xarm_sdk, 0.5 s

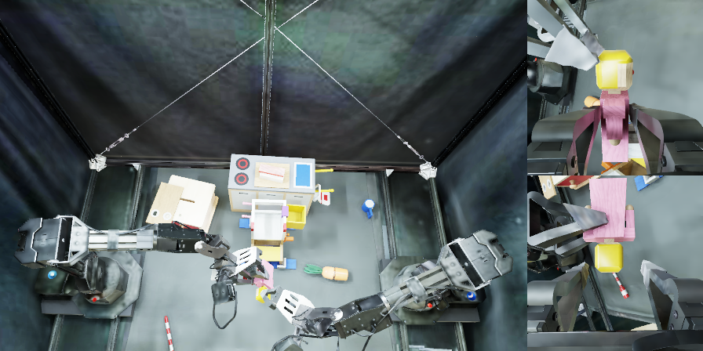R -68 -24 241, 29 63 -72, -32 -64 -70, 56. L -13 1 219, -30 -66 -69, -19 75 -64, 26. Camera -214 14 1245, 44 -1 -90, 2 -100 2
right.set_servo_cartesian([-67.9, -24.4, 240.9, -135.8, 0.8, -25.5])
right.set_gripper_position(732)
left.set_servo_cartesian([-13.3, 1.3, 219.0, -137.2, -20.5, 176.6])
left.set_gripper_position(339)

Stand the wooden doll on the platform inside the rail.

right.set_servo_cartesian([-58.7, -12.1, 234.2, -135.6, 0.3, -25.1])
right.set_gripper_position(738)
left.set_servo_cartesian([-12.7, 4.3, 207.8, -139.1, -20.9, 177.6])
left.set_gripper_position(0)
